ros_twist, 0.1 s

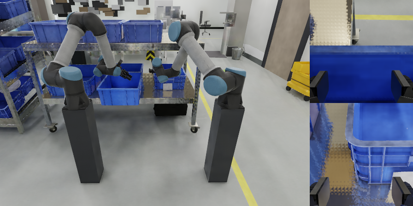R 616 -27 232, 82 0 -57, -1 -100 -1, 60. L 529 209 216, 0 -80 -59, -100 0 0, 60. Camera -1045 -3 758, 89 -1 -45, -1 -100 0

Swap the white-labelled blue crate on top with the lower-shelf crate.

right_twist: {linear: {x: 0.000, y: 0.033, z: 0.003}, angular: {x: 0.00, y: 0.00, z: 0.00}}
right_gripper: {position: 0.060}
left_twist: {linear: {x: -0.038, y: 0.053, z: 0.000}, angular: {x: 0.05, y: 0.00, z: 0.00}}
left_gripper: {position: 0.060}
